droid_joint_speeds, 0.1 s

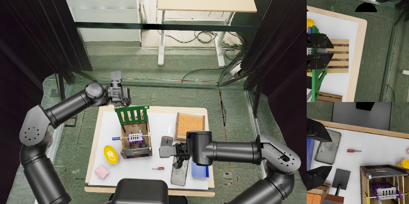R joints -111 -57 118 -142 -63 60 24, 293 -145 217, -2 17 -98, 99 12 0, 62. L joints -110 36 -109 -85 172 31 72, 555 132 335, 21 3 -98, 15 -99 0, 12. Camera 65 -44 1292, 47 2 -88, 4 -100 0

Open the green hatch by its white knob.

[0.00, 0.00, 0.00, 0.00, 0.00, 0.00, 0.00, 0.42, 0.01, 0.00, 0.02, -0.01, 0.05, -0.02, 0.05, 0.67]
